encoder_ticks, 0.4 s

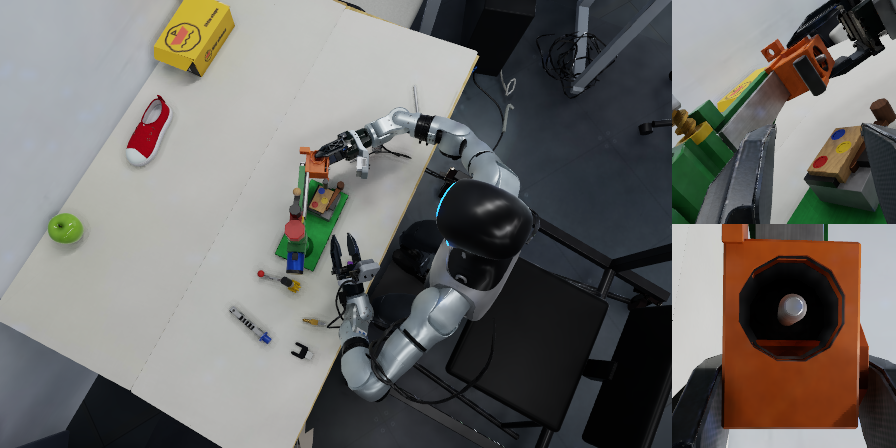R joints -49 -42 30 36 -47 -46 -19, 386 -74 130, 58 82 0, 2 -2 100, 46. L joints -40 79 -81 -17 -8 -39 42, 245 76 137, 64 -76 11, -60 -59 -54, 38. Camera 156 274 1159, 11 -21 -97, -88 -47 0
1491,1565,2395,2455,1516,1528,1837,46,1598,2941,1125,1858,1961,1603,2526,38

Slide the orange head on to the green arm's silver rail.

1515,1572,2390,2386,1533,1571,1877,1,1598,2941,1125,1858,1961,1603,2526,38
